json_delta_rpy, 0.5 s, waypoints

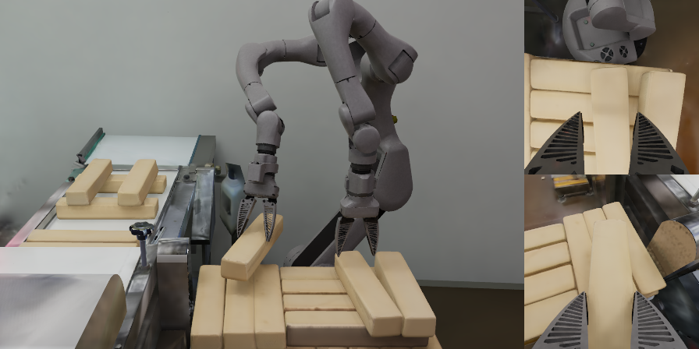R 465 236 128, 30 38 -88, 79 -62 0, 77. L 226 412 118, 1 1 -100, -96 27 -1, 89. Camera 977 1682 876, -33 -88 -34, -94 35 0

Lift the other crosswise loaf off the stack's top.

{"right": {"position": {"x": 2.4, "y": -6.1, "z": 6.0}, "rotation": {"roll": 0.2, "pitch": 0.0, "yaw": 0.0}, "grip": 0.60}, "left": {"position": {"x": 12.9, "y": 80.8, "z": 2.0}, "rotation": {"roll": -0.1, "pitch": 0.5, "yaw": 2.9}}}
